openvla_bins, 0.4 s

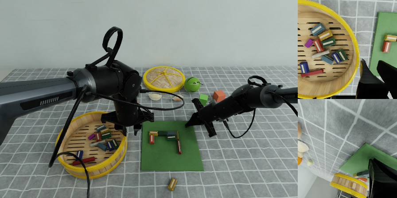R 151 100 610, -60 52 60, 31 85 -42, 0. L -59 99 502, -1 67 74, 100 -2 3, 26. Camera 507, 0 -73 -68

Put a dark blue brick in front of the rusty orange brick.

128 128 128 128 128 128 0 92 133 119 128 124 127 65
